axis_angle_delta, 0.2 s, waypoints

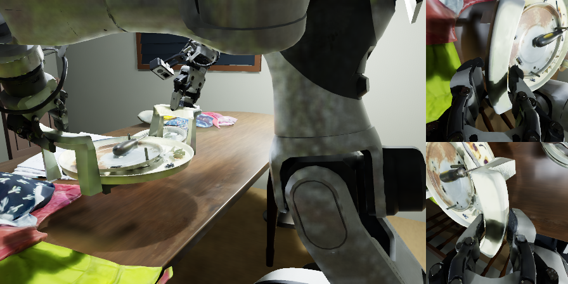R 297 111 200, 20 46 -86, -2 -88 -47, 32. L 311 464 201, 30 -47 -83, -3 -88 48, 31. Camera -191 800 332, 47 -85 -25, -87 -49 0

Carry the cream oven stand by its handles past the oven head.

right position: -0.6 -0.6 -4.9; rotation: 0.08 0.96 -0.28 0.4; gripper: 0.0
left position: -0.7 -0.6 -4.9; rotation: -0.28 0.95 0.13 0.7; gripper: 0.0
